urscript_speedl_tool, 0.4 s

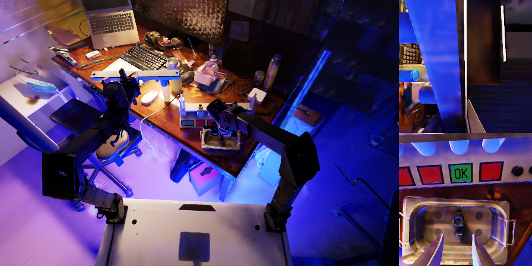R 96 751 515, 4 90 43, 100 -1 -7, 35. L -255 553 649, 15 1 99, -1 -100 1, 17. Camera 839, -1 83 56, 100 1 0

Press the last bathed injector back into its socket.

speedl(in_tool([-0.020, 0.005, 0.029, 0.05, -0.27, -0.01]), a=5) # right
rq_move(155) # right
speedl(in_tool([0.000, 0.000, 0.000, 0.00, 0.00, 0.00]), a=5) # left
rq_move(255) # left
